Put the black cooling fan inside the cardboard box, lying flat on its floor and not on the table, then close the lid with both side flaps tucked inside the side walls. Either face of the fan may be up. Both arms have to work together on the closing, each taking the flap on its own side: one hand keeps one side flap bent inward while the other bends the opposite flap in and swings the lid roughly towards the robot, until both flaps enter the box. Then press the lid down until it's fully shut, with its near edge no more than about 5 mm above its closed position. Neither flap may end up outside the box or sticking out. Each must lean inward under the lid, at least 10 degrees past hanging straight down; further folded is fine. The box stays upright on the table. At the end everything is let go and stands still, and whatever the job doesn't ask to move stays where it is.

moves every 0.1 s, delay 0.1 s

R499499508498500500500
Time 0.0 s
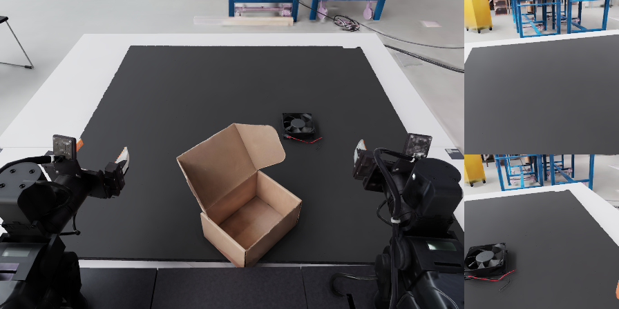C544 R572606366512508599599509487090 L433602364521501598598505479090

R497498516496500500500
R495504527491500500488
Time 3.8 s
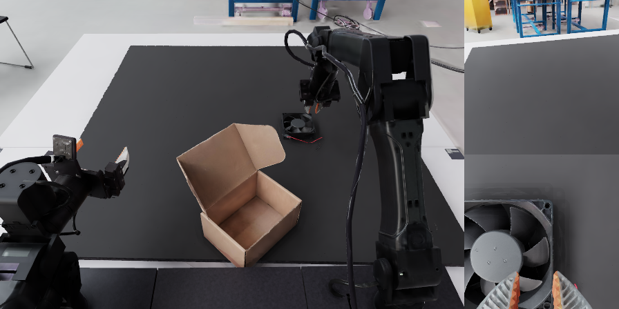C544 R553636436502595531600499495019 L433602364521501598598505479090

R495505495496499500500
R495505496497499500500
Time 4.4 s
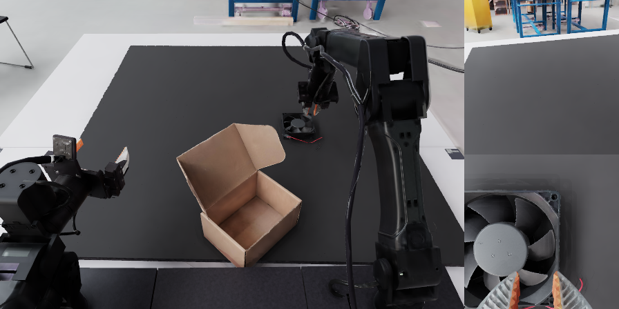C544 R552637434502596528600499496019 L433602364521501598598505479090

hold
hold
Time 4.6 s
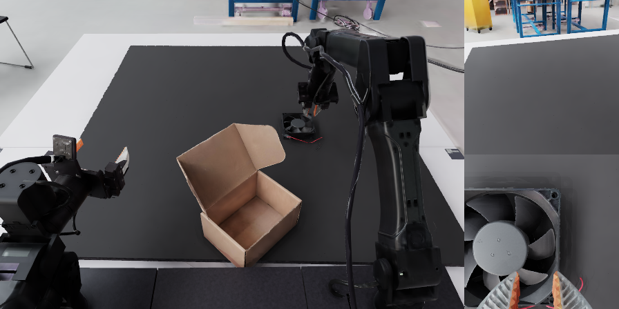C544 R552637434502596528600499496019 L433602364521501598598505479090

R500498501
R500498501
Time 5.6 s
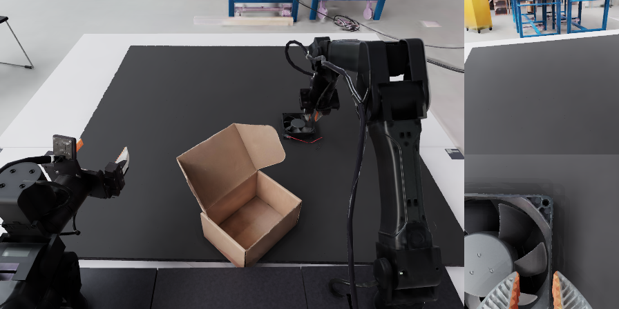C544 R554644436501596529600500498019 L433602364521501598598505479090

R505516498499499500500
R505515497
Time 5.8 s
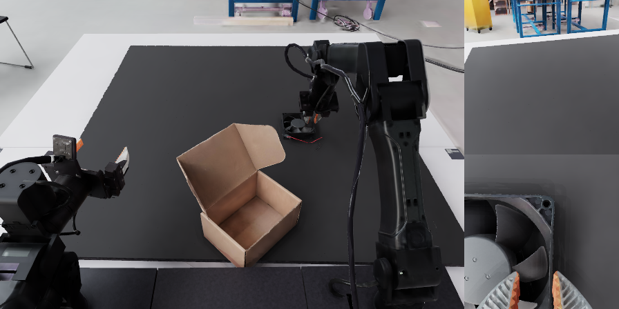C544 R554646436501596529600500498019 L433602364521501598598505479090

R504513497
R505510496
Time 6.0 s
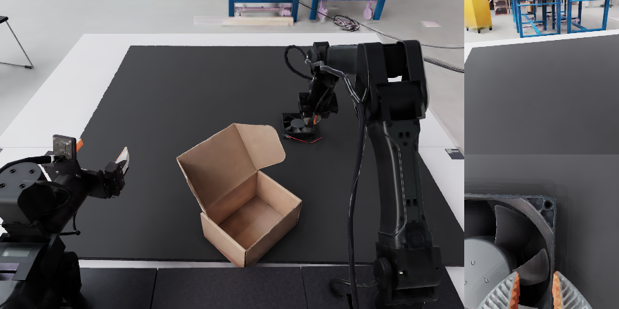C544 R554647436500596529600500498019 L433602364521501598598505479090

R505509496
R504509496
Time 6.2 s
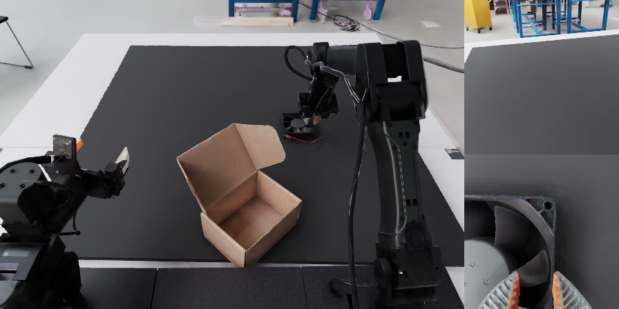C544 R554647436500596529600500498019 L433602364521501598598505479090

R504509496
R504509496
R504508496498499500493
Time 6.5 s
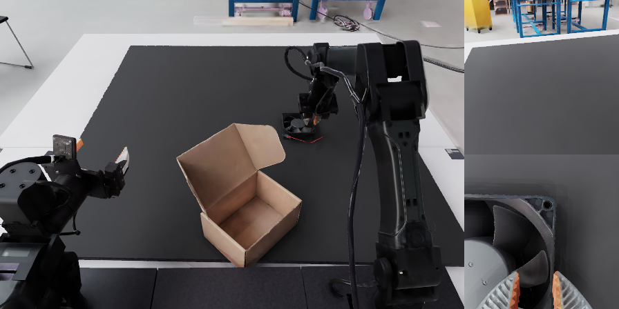C544 R554647436500596529600500498019 L433602364521501598598505479090

R503505498499500500493
R502502499
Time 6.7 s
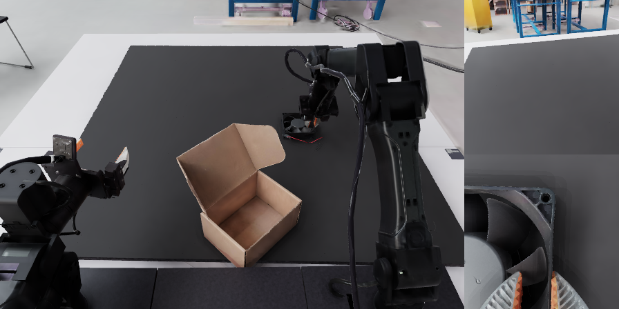C544 R555649435500596528600500499014 L433602364521501598598505479090

R500500499
hold
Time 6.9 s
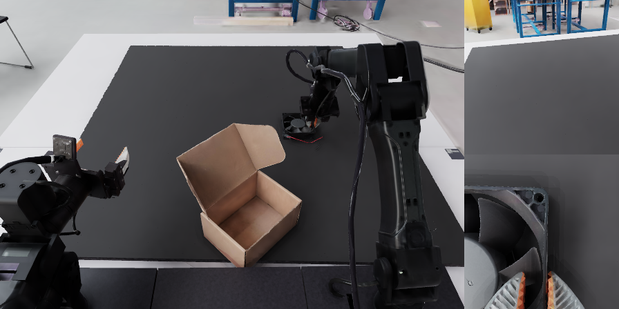C544 R555649435500596528600500498013 L433602364521501598598505479090

hold
R499499499500500500487
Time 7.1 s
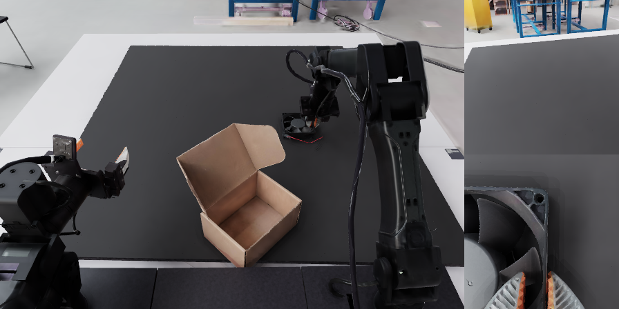C544 R555649435500596528600500498013 L433602364521501598598505479090

R500500499499500500487
hold
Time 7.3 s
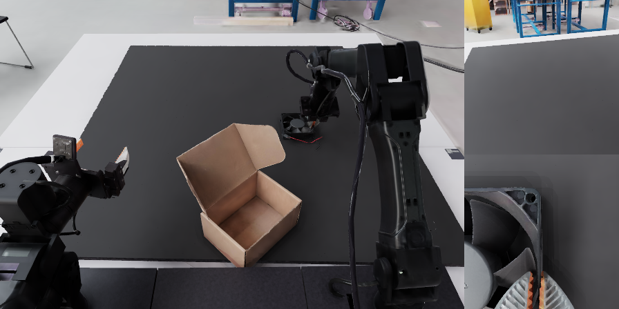C544 R555649435500596528600500498004 L433602364521501598598505479090

hold
hold
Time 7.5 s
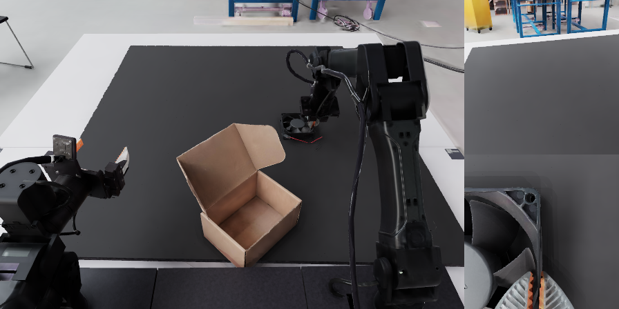C544 R555649435500596528600500498004 L433602364521501598598505479090

R499494497498500500497
R500489494497500499497
R500475494
R500461496
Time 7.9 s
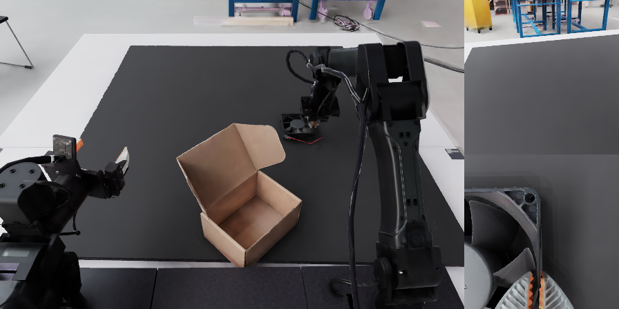C544 R555649434501597526600500498004 L433602364521501598598505479090

R500448498503500500497
R500438499506500500497
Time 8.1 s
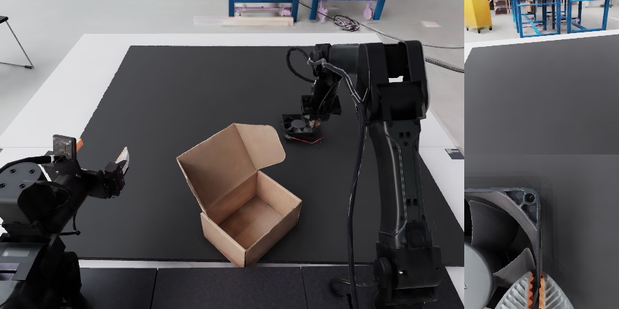C544 R556646432501597522600500498004 L433602364521501598598505479090

R500446500507500500497
R500452504508500500497
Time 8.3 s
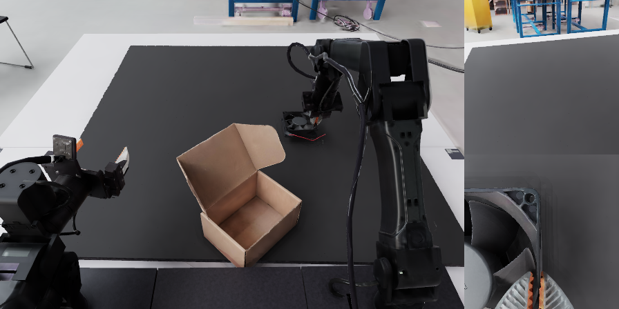C544 R556644431501598521600500498004 L433602364521501598598505479090

R500462507508500500497
R500470508507500500497
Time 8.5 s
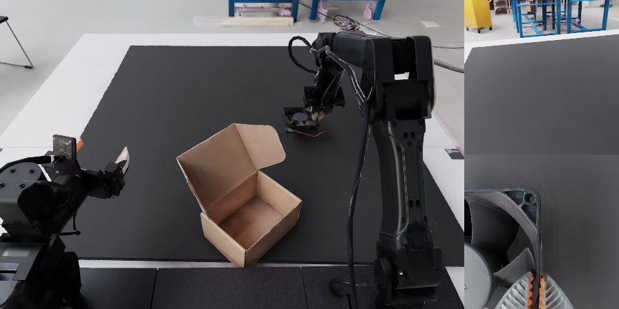C544 R556639430501598522600500498004 L433602364521501598598505479090

R500471508507500500497
R500473509507500500497
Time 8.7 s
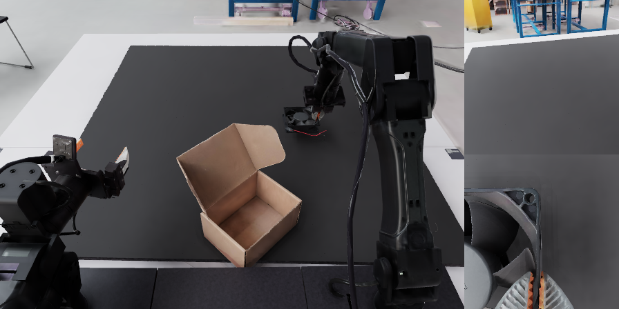C544 R556638430501598522600500498004 L433602364521501598598505479090

R500478507506500500497
R500489504504500500497
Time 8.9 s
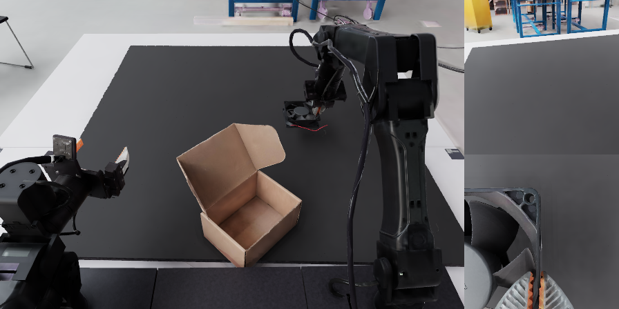C544 R556633431500597526600500498004 L433602364521501598598505479090

hold
R500506500
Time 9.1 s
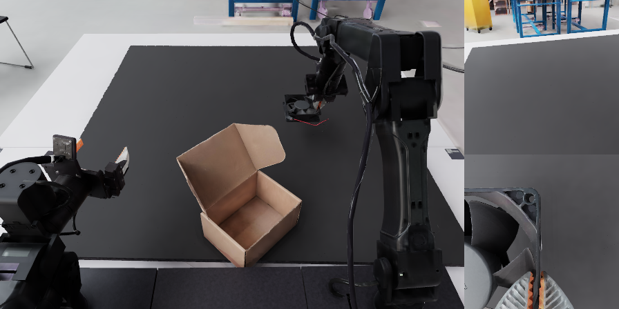C544 R556630432500596528600500498004 L433602364521501598598505479090

R500507499
R500507499
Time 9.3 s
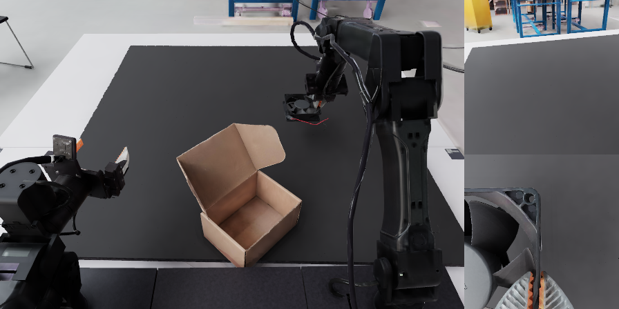C544 R556630432500596529600500498004 L433602364521501598598505479090

R500507499
R500506498
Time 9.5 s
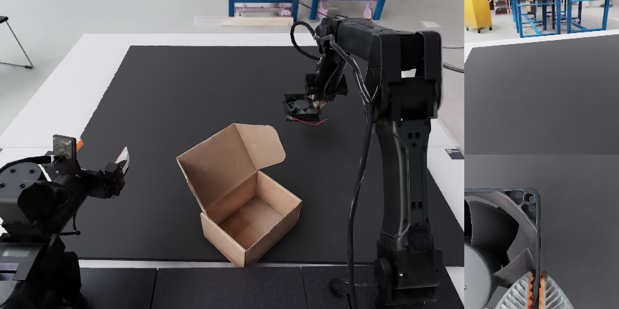C544 R556630432500596529600500498004 L433602364521501598598505479090

R500505499
R500504499
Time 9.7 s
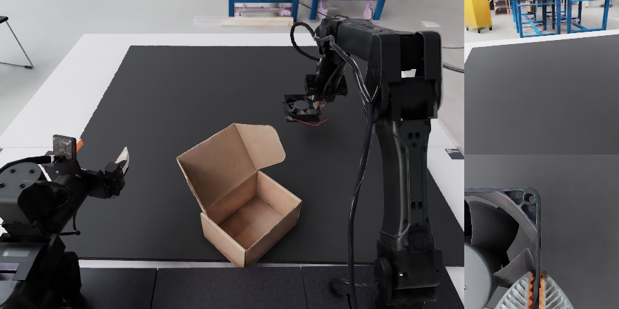C544 R556631432500596529600500498004 L433602364521501598598505479090

R500503500
R500503500
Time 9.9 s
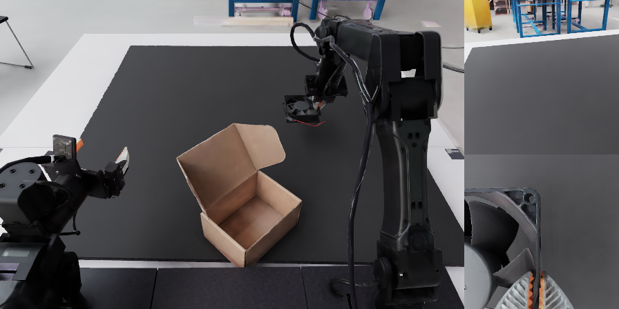C544 R556631432500596529600500498004 L433602364521501598598505479090

R500503500
R500503500
R500503500
R500502500
R500502500
R500502500
R500502500
R501494489499493500497 L504506499496502501500
R502485479500485500497 L507512497491504503500
R506479466500481500497 L510515495488506504500
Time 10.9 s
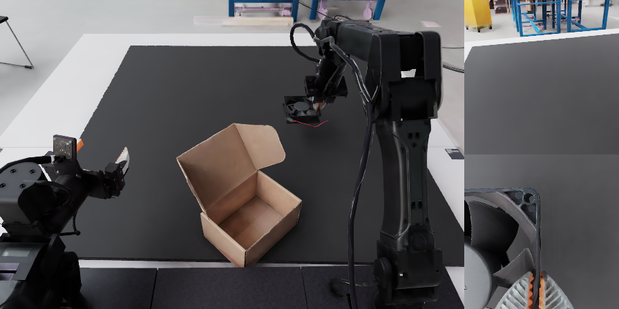C544 R556631432500596528600500500004 L433603364521502598598505479090

R506465463504479501497 L513512493487508505500
R509457465507480502497 L516508491488510505500
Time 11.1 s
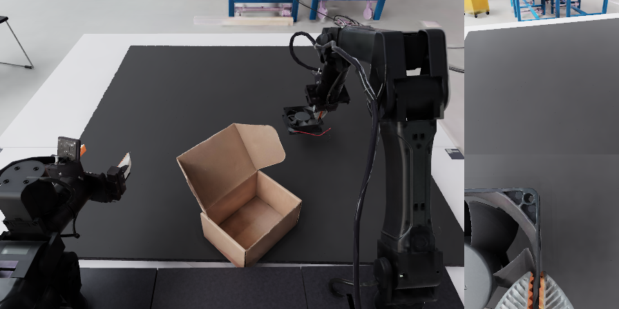C544 R556633424498597522599499511004 L434607363522511597597504478090

R507464479507485502497 L514505493491508503500
R505476475505485502497 L514505491491509503500
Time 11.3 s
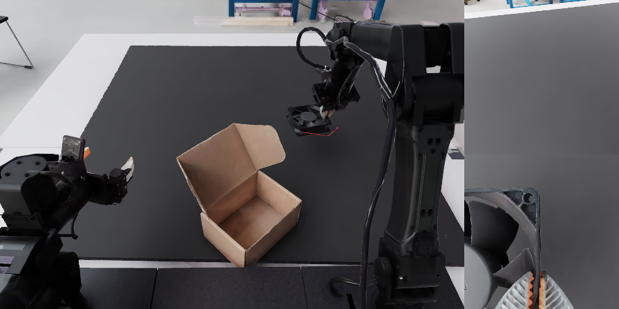C544 R557629419496597524598500518004 L435608363524516596597505475090

R504486468503484502497 L514506490491509503500
R506491456501483501497 L516505488489510504500
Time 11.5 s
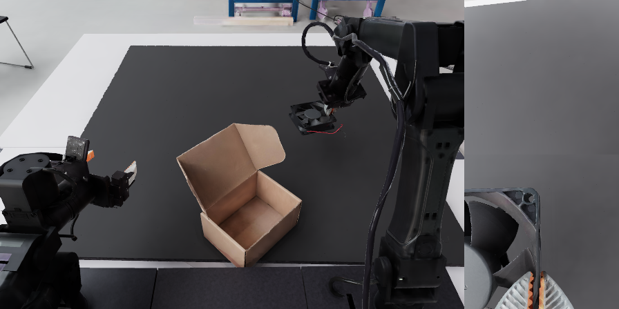C544 R559625415494596526596499526004 L437610362528522593596504471090

R505485468503486502497 L514503490492509503500
R503483470505486502497 L514503488491510503495
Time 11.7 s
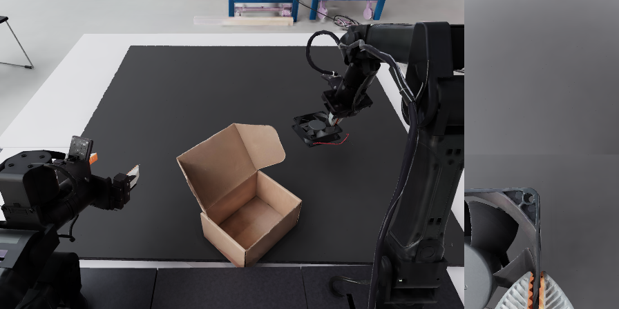C544 R561626407492597523594500534004 L439611360531528591594504467090

R501486467505486502497 L513503487490510503495
R501491457502486502497 L515502485489511504500
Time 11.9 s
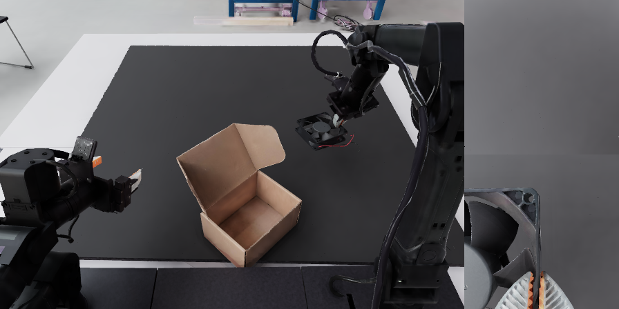C544 R562624403490597524592500539004 L440612359533533588593503464087

R501490466502489502497 L513501487492510503500
R497490467503488502497 L513503485491510503500
